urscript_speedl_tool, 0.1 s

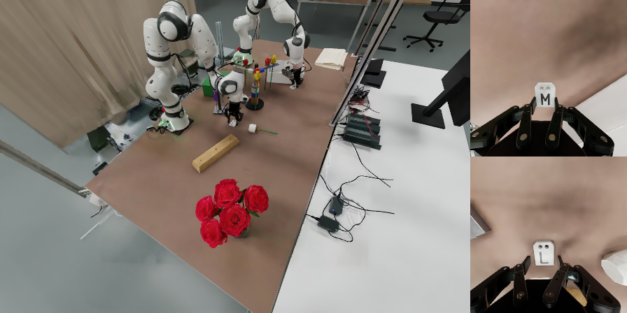R -56 869 951, -14 96 -24, 89 1 -46, 66. L 459 812 1318, 21 97 14, -53 -1 85, 43. Camera 882, -4 80 60, 100 5 0

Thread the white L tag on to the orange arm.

speedl(in_tool([0.000, 0.003, -0.004, 0.00, 0.00, 0.00]), a=5) # right
rq_move(75) # right
speedl(in_tool([0.038, 0.029, -0.150, 0.00, 0.87, 0.01]), a=5) # left
rq_move(246) # left
